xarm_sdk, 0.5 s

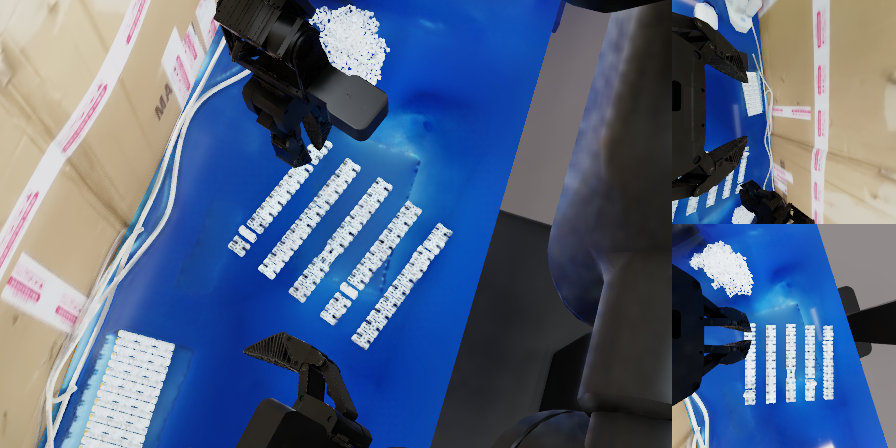R 283 -109 27, -17 6 -98, 32 95 0, 16. L 264 211 200, 80 -16 -58, -16 -99 4, 95. Camera 131 246 987, 9 -27 -96, -95 -32 0
right.set_servo_cartesian([282.7, -108.6, 26.9, -179.9, -10.2, 161.4])
right.set_gripper_position(141)
left.set_servo_cartesian([264.2, 210.9, 199.8, 176.0, -54.4, -6.2])
left.set_gripper_position(850)

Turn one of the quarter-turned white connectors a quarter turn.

right.set_servo_cartesian([283.0, -108.4, 23.0, -179.8, -10.2, 161.3])
right.set_gripper_position(276)
left.set_servo_cartesian([264.6, 210.8, 200.1, 176.0, -54.4, -6.2])
